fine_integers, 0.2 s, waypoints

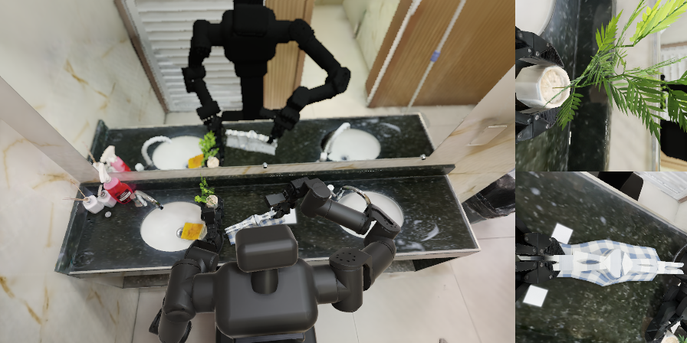R 357 -73 68, -13 34 -93, 93 37 1, 7. L 467 225 26, 94 11 -31, 12 -99 0, 59. Camera -95 13 1272, 49 -1 -87, -5 -100 -1
35708,-7277,6833,-15815,-23351,-3127,732,46742,22521,2570,-24852,-1487,-18062,5897

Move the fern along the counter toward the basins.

35875,-6967,1845,-15870,-23614,-2832,9,46813,22494,2576,-24863,-1431,-18075,4569
